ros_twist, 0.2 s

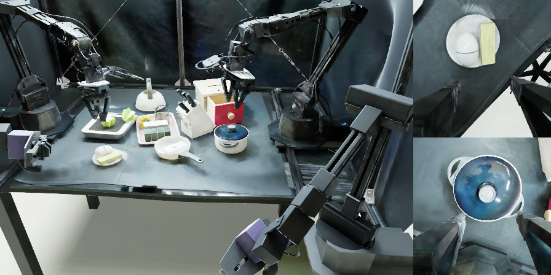R -74 -233 168, -7 16 -98, 90 43 0, 49. L -157 174 142, -18 -16 -97, -68 -69 24, 48. Camera -1017 -215 598, 86 6 -51, 7 -100 0

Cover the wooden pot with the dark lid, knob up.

finished: true
